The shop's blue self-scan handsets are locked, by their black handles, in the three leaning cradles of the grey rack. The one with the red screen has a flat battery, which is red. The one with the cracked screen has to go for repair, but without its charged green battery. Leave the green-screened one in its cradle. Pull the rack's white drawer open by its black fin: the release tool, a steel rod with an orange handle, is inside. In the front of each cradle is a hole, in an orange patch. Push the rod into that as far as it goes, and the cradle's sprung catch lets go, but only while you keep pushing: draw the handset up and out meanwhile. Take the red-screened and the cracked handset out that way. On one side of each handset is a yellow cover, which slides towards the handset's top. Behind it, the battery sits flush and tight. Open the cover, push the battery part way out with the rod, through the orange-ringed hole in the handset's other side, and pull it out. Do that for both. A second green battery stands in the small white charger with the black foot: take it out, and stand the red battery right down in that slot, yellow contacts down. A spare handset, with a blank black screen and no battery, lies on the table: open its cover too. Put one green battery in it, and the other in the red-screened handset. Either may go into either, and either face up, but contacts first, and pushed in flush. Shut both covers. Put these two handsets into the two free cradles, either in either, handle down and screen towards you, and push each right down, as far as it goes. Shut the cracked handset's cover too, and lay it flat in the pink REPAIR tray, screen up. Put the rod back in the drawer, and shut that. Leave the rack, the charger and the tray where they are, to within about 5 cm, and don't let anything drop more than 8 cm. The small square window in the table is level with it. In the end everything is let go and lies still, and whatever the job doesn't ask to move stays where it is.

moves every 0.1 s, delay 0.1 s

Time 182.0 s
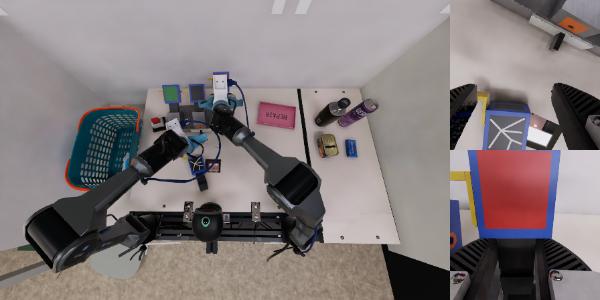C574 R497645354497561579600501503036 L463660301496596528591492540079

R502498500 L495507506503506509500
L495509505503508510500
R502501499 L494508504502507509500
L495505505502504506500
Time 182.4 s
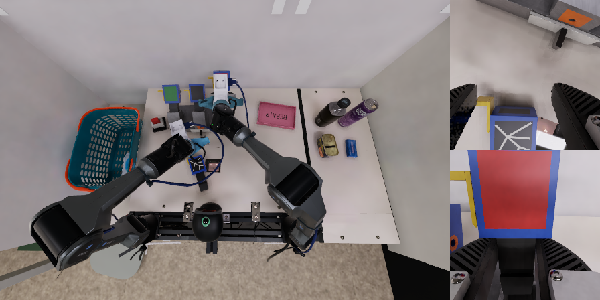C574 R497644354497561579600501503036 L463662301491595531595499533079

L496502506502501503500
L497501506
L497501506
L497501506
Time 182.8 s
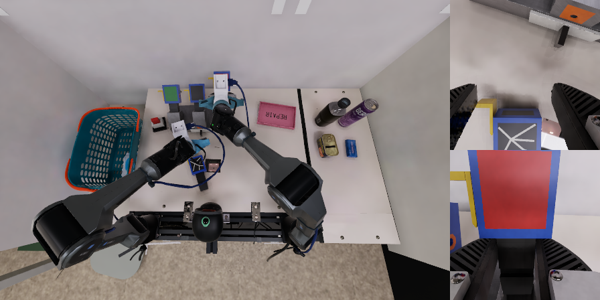C574 R498644354498561579600501502036 L462663301489594532595501530079

L498501505
L499500504
L499500503
L500499503
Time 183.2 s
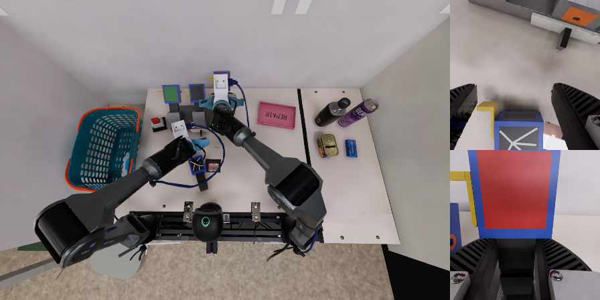C574 R498644354498561579600501502036 L462663301487594532595502530079

L501499502
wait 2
R502500501 L501507501
R505501502 L502514501500501500500
R504505499498500499490 L502519500
R503509497495500499490 L501522499
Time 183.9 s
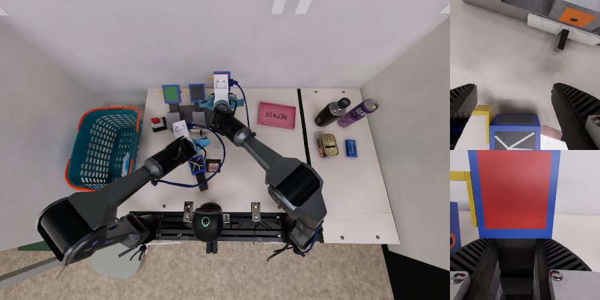C574 R498645353498561579600500502036 L463666302488594533595501530079

R503511496493499499490 L500516498
R502512495492500500490 L500509498
R502513495492500501490 L502503490
R502514494493500501490 L503502481
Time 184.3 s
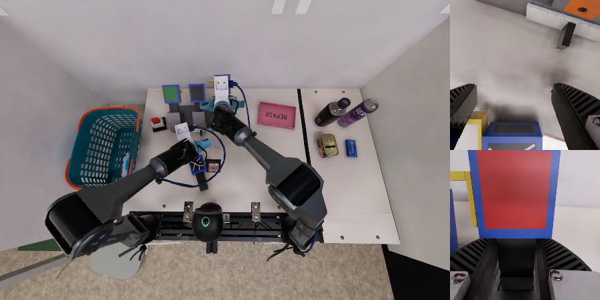C574 R499647351498566575600500503036 L463670302488594533595502530079

R501517492492500500490 L505502475
R501519489492500499490 L508499473
R500519488493501499490 L508498474
R498517488495501499490 L507498473
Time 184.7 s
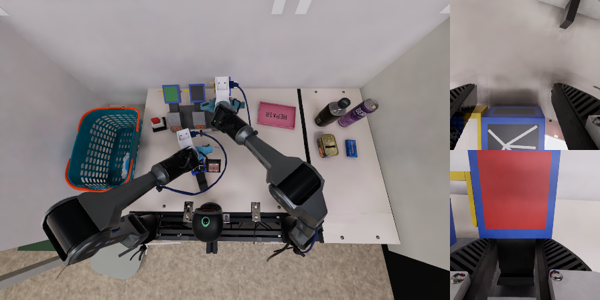C574 R499649350497570572600501503036 L465671296488594533595502530079

R500516489496501499490 L504498480
R501517489496501499490 L501498487
R501512492497500499490 L498498492
R501508495 L498498494
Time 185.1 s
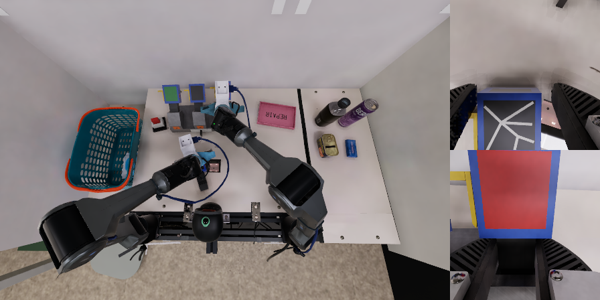C574 R499652347498572570600501502036 L467671292489594533595501530079

R501507497 L497498494
R501506498 L497498494
R501505498 L496485498
R500505498 L496472502
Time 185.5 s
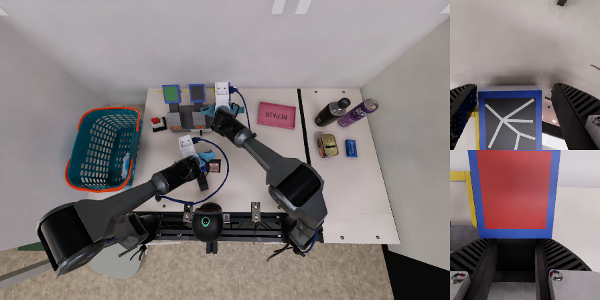C574 R498653346498572569600501503036 L466670291488594534595501530079

R500504498 L498475503
R500503499 L501483504
R500503499 L506493488499500499488
R500503499 L511497474499500498488
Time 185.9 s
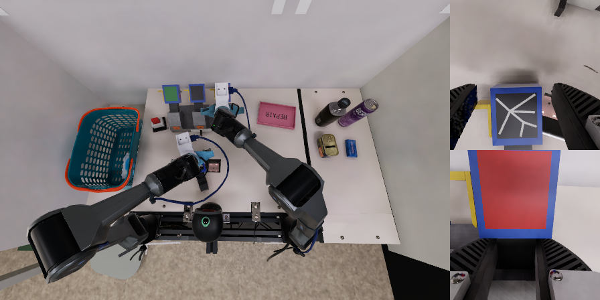C574 R498653346498572569600500503036 L466664290487593533596503529075

R499503499 L514498466499500498493
R500502499 L511500471
R500502499 L508501475
R500502500 L507501477
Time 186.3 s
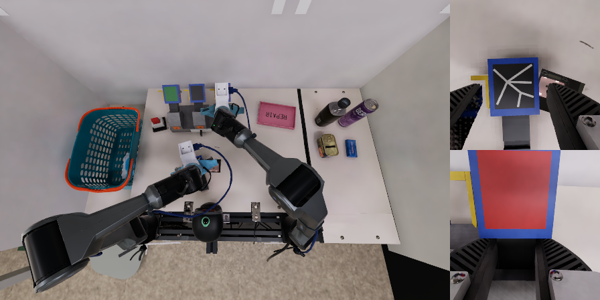C574 R498653346498572569600500503036 L469663282489594534596502528069

R500502500 L506501478498498499500
L505501482
L504501485
L503501487
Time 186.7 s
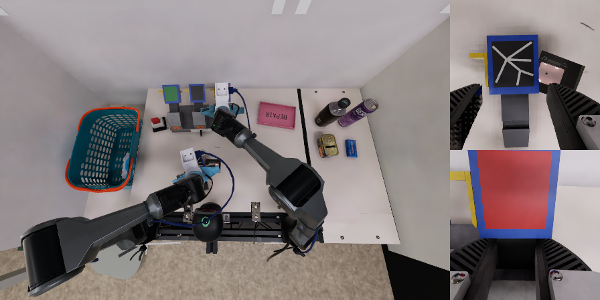C574 R498653346498572569600500503036 L471663275489594533596501529069

L503500488
L503500489
L503501489
L503501489
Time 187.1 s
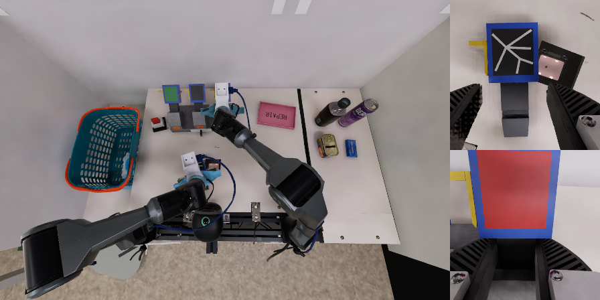C574 R498653346498572569600500503036 L472663272489594533596501529069

L501501492
L500501495
L499501497
L500500498
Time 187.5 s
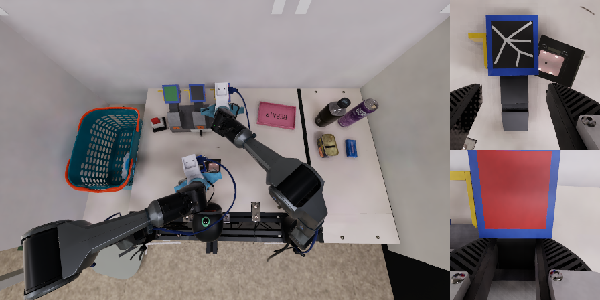C574 R498653346498572569600500503036 L473663271489594533596501529069

L500500498
hold
hold
hold
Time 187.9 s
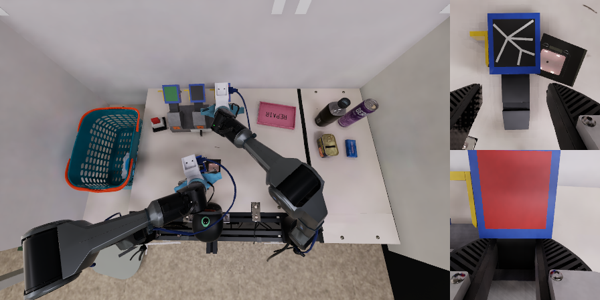C574 R498653346498572569600500503036 L473663270489594532596501530069

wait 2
R500499500 L487494503498505499500
R500498501 L473489506497510499500
R501497501 L463487508496513499500
R501497501500501500525 L463490508497512499500
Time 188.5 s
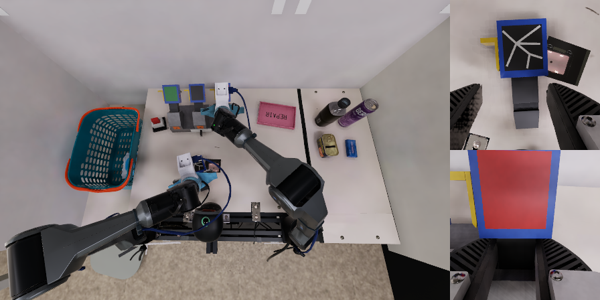C574 R498653346497573569600500503036 L467660271492595530597501524069

R501498501501501500525 L467492507498511499500
R501487491505501500521 L472495505498509499500
R501475481510501501505 L476496505498507499500
R501465474514501501500 L479496505499506499500
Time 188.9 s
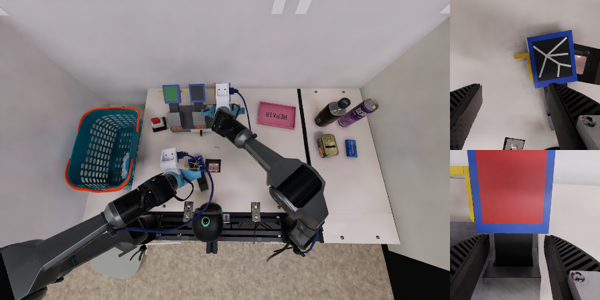C574 R499653345498572569600500502059 L456657273495596528599501513069

R494467468510499502509 L478495505500506499500
R489475465503497503509 L477495506501505499500
R489482468499497503505 L479496505502504499500
R490493466496497502500 L480496505502503499500
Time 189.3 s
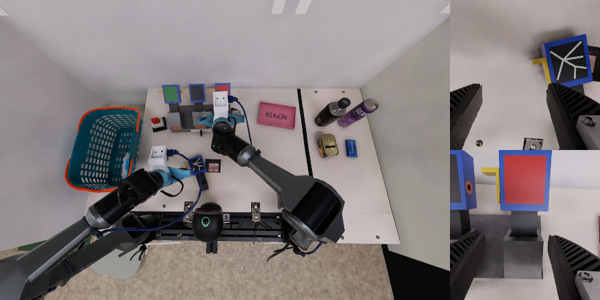C574 R496645334495566575600502505068 L448655274498596527600500507069

R490503463494497500500 L481496505502503499500
R490509461493497499500 L480496506502503499500
R490511460492496498500 L480496506502504499500
R489510460492496498500 L479495506503503500500
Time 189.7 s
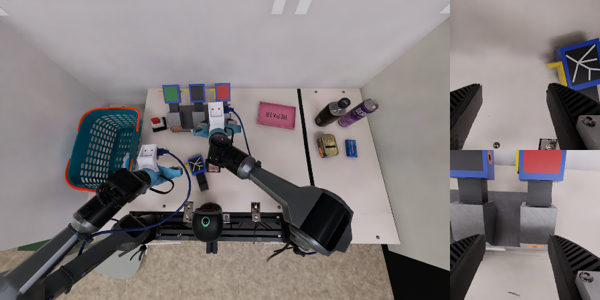C574 R492646322492572569600503509068 L441654276499596529600499505069

R489509460492495498500 L480495506503503500500
R489509459492495498500 L479495507503503500500
R489509459492495498500 L479495507503503500500
R489510459492495498500 L479495506503503500500
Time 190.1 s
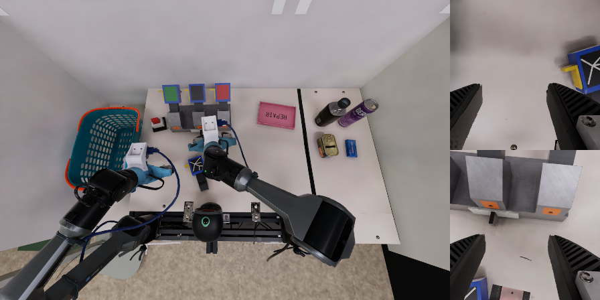C574 R486651306489580560599503515068 L433651277500595531600500501069

R489510460492495498500 L479495506504502501500
R489511460492495497500 L479495507504502501500
R489511460492495497500 L479495507504502501500
R494506473495497498500 L486496506504502501500
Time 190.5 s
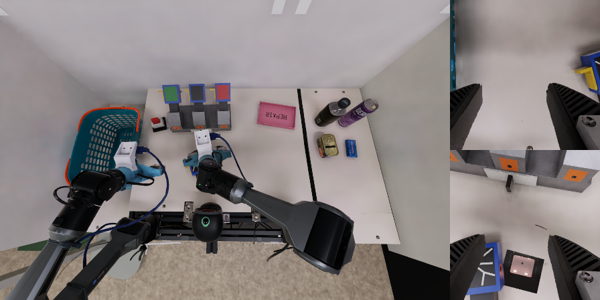C574 R481655293487585550598502522068 L426650278500594533600501499069

R494507473495497498500 L486495507504502501500
R492509469494496497500 L484495508504501501500
R492510467493495497500 L481494508505501501500
R494509474495496497500 L486494508505501501500
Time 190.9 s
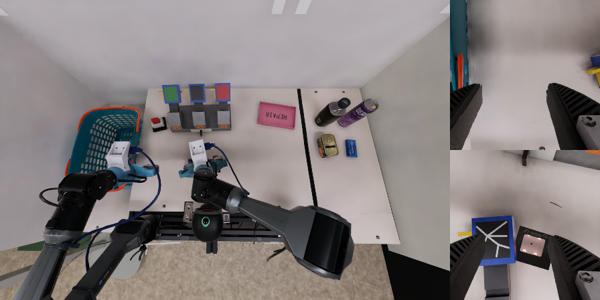C574 R477658283486589544596503526068 L421649279499594535600502497069

R495510479496497497500 L493495508504501500500
R496510482496498496500 L497497507
R497510484496498496500 L498497507
R496508486497498497500 L498497507
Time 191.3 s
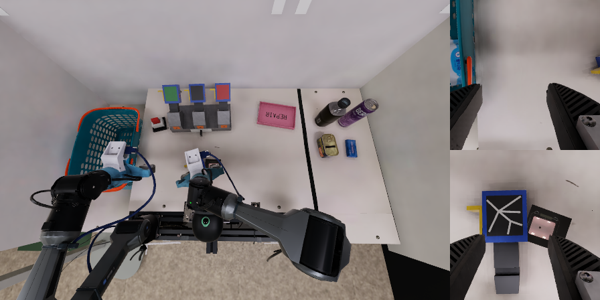C574 R475661277487591539596502529068 L419648279500593536600502496069

R496505489498499498500 L499497507503499500500
R496503492498499499500 L499497505
R497503493 L499498504
R498503494499499499500 L500499502
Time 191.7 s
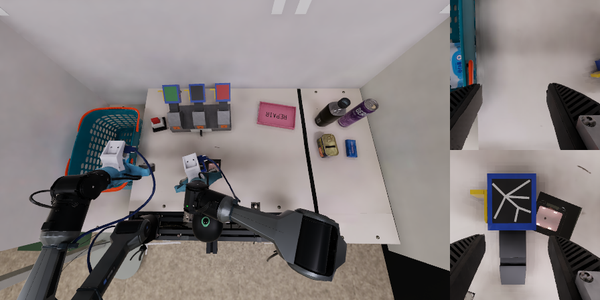C574 R474664273487593535595501531068 L419648280500593538600502496069

R498503493499499498500
R498503494
R499502496
hold
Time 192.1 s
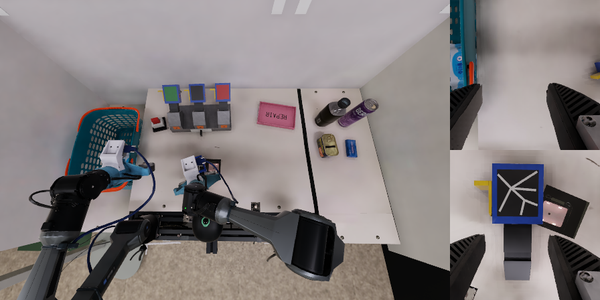C574 R473665270488594533594501533068 L419648281500592538600502497069

hold
hold
hold
hold
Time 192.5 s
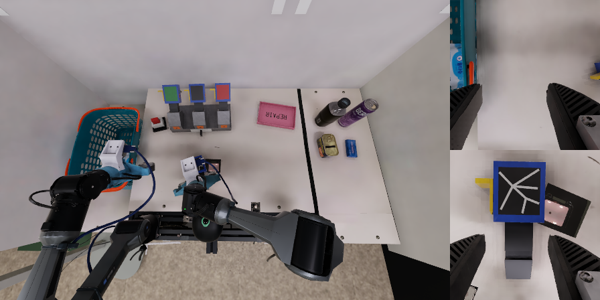C574 R473665270488594533594500533068 L419648281500592538600502497069

hold
R499499502
hold
hold
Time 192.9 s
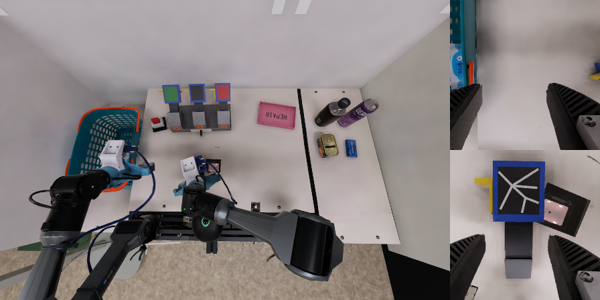C574 R473665270488594533595500532068 L419648281500592538600502497069

hold
hold
R500508503496500499500
R500517506493501498500
R500524506491500497500
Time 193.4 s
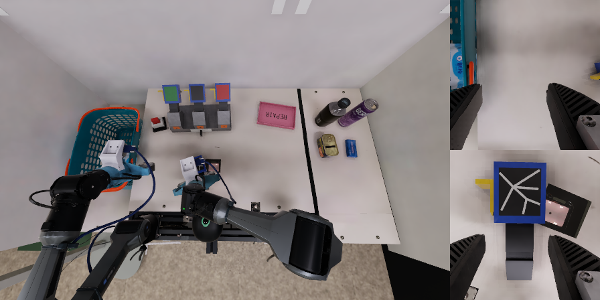C574 R472666270489594532595500533068 L419648281500592538600502497069

R501527506489501496500
R501518504492500498500
R500508502495500499500
hold
